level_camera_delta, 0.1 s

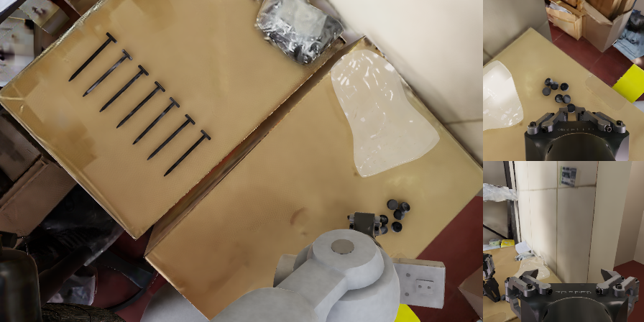R 482 524 -184, -25 25 93, 97 0 26, 102. L 272 669 -145, 46 89 -2, -4 0 -100, 13. Camera 729, 12 99 -6, 99 -12 0

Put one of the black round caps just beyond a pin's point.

L500498499500500500487
